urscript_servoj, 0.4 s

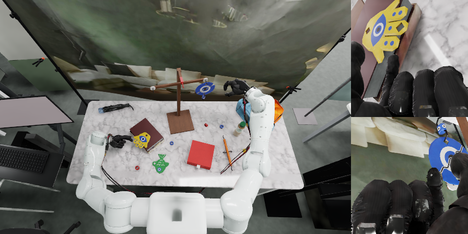R joints -29 -54 72 -54 -27 -27 41, 656 -287 408, -5 72 -69, -100 -7 0, 22, tips -22 -150 180, -17 -170 174, -14 -128 91, -2 -131 77, 6 -133 70. L joints 65 -41 -67 -56 -15 36 -58, 463 336 99, 21 -98 0, 1 0 -100, 39, tips -41 139 197, -22 179 196, -29 126 96, -17 127 82, -2 122 75. Camera -26 -5 1291, 49 2 -87, 1 -100 -1
servoj([-0.5144, -0.9410, 1.2507, -0.9339, -0.4667, -0.4701, 0.7155]) # right
rq_move(195) # right
set_thumb([-0.022, -0.150, 0.180]) # right
set_index([-0.017, -0.170, 0.174]) # right
set_middle([-0.014, -0.128, 0.091]) # right
set_ring([-0.002, -0.131, 0.077]) # right
set_little([0.006, -0.133, 0.070]) # right
servoj([1.1265, -0.7173, -1.1625, -0.9802, -0.2643, 0.6215, -1.0063]) # left
rq_move(151) # left
set_thumb([-0.041, 0.139, 0.197]) # left
set_index([-0.022, 0.179, 0.196]) # left
set_middle([-0.029, 0.126, 0.096]) # left
set_ring([-0.017, 0.127, 0.082]) # left
set_little([-0.002, 0.122, 0.075]) # left

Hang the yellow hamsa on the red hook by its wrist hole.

rq_move(186) # right
set_thumb([-0.021, -0.150, 0.180]) # right
servoj([1.1181, -0.7432, -1.1517, -0.9304, -0.2547, 0.5846, -0.9986]) # left
rq_move(152) # left
set_index([-0.023, 0.180, 0.196]) # left
